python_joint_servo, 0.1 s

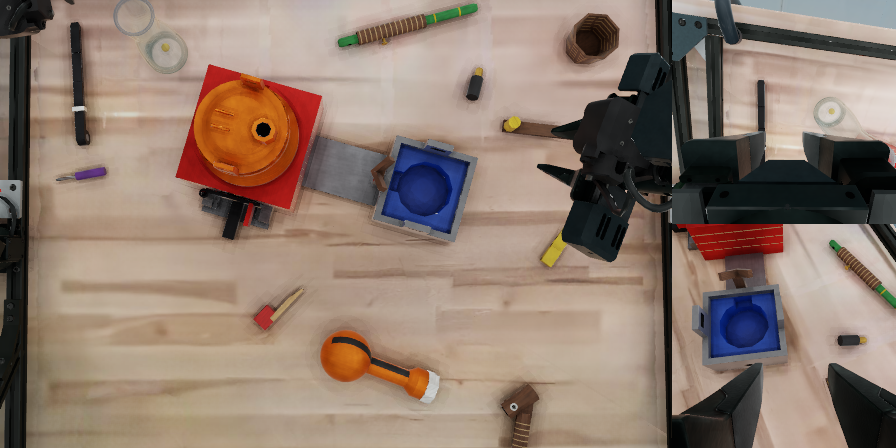R joints -20 56 52 -50 0 2, 94 -215 212, 22 57 -79, 92 -39 -3, 35. L joints 68 102 87 -78 2 150, 283 330 147, -6 -7 -100, 13 -99 6, 35. Camera -4 4 865, 4 1 -100, -1 -100 -1
right.servo_j([-0.346, 0.972, 0.916, -0.873, -0.007, 0.033])
right.gripper.move(0.035)
left.servo_j([1.180, 1.783, 1.525, -1.370, 0.038, 2.614])
left.gripper.move(0.035)

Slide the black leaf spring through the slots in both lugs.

right.servo_j([-0.346, 0.969, 0.914, -0.879, 0.001, 0.037])
left.servo_j([1.285, 1.944, 1.527, -1.344, 0.036, 2.735])
